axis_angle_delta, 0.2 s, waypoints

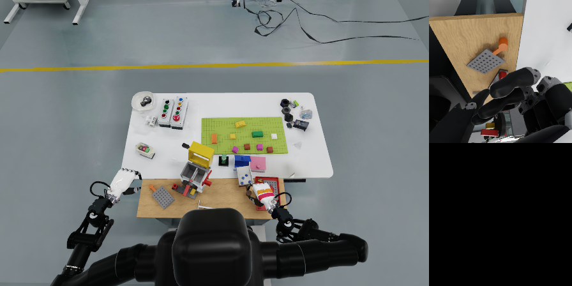R 290 -195 88, 9 74 -67, 95 13 27, 27, tips -71 112 181, -80 168 200, -69 120 145, -87 120 134, -108 124 126. L 327 331 155, 8 -56 -83, 99 -3 11, 34, tips -1 138 171, 4 196 183, 17 143 132, 32 153 122, 53 161 116. Camera 17 -17 1193, 45 -1 -89, -1 -100 0

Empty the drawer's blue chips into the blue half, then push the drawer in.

right position: 0.1 0.0 0.1; rotation: 0.54 -0.52 -0.66 0.2; gripper: 0.6
left position: 0.0 0.0 0.0; gripper: 3.8; thumb: 0.0 0.0 0.0; index: 0.0 -0.1 0.0; ring: 0.0 0.0 0.0
